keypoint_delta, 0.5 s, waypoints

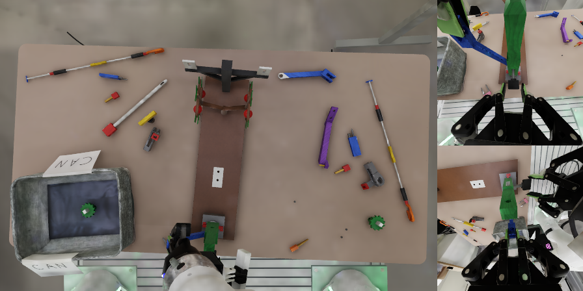R -109 623 -195, -32 95 3, -10 0 -100, 20. L -38 733 -274, 9 71 70, 99 0 -12, 43. Camera 852, -2 100 2, 100 2 0

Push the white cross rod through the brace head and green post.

R500500500498500480502500519 L487470480477501503515499497
